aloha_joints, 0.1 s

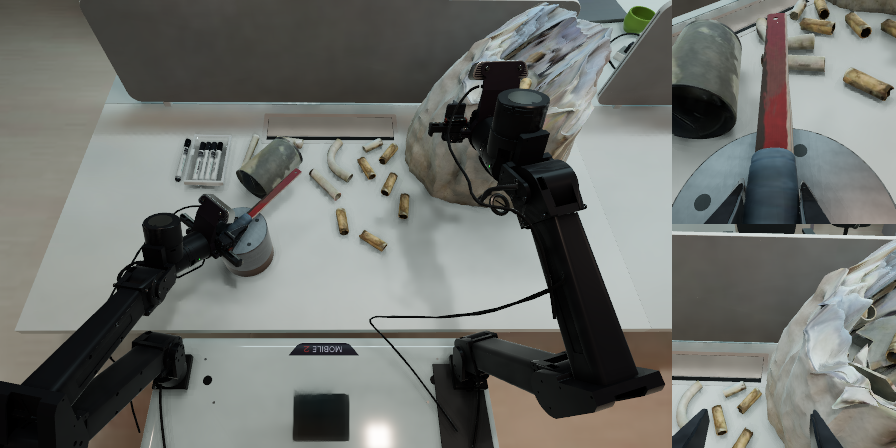R joints 16 65 87 -39 13 4, 351 -253 402, 94 2 -33, 2 -100 1, 49. L joints -10 48 22 -1 25 15, 276 180 134, 70 -57 -43, -63 -77 -2, 26. Camera -158 -18 879, 51 -1 -86, 0 -100 1
[-0.177, 0.840, 0.378, -0.010, 0.441, 0.269, 0.29, 0.271, 1.137, 1.512, -0.687, 0.229, 0.065, 0.56]

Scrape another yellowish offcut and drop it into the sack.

[-0.177, 0.842, 0.373, -0.029, 0.449, 0.272, 0.00, 0.361, 0.991, 1.301, -0.713, 0.130, 0.043, 0.56]
